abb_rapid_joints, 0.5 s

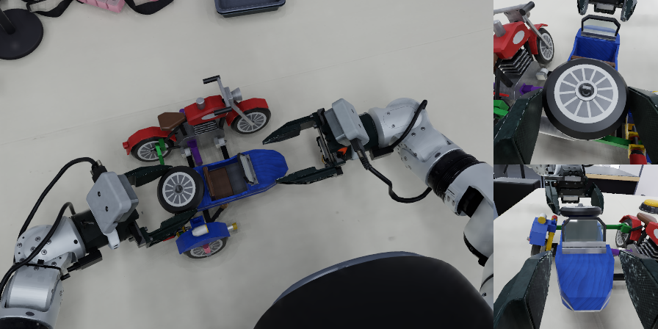R joints -41 -42 47 36 55 -28 74, 279 -47 94, -1 100 -7, 100 2 7, 51. L joints -26 59 -36 9 -48 -12 -54, 276 90 84, 24 -94 -26, -97 -25 1, 64. Camera 76 54 684, 33 -10 -94, -28 -96 0
T_ROB_R: MoveAbsJ [-40.9,-41.8,46.7,36.1,55.1,-27.7,73.6], vmax, fine, tool0;
T_ROB_R: g_MoveTo 51.0;
T_ROB_L: MoveAbsJ [-26.0,59.4,-35.9,9.2,-48.0,-11.6,-54.1], vmax, fine, tool0;
T_ROB_L: g_MoveTo 63.8;

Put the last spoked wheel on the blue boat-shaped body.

T_ROB_R: g_MoveTo 51.6;
T_ROB_L: MoveAbsJ [-26.2,58.3,-36.3,10.7,-47.3,-12.7,-54.6], vmax, fine, tool0;
T_ROB_L: g_MoveTo 51.3;
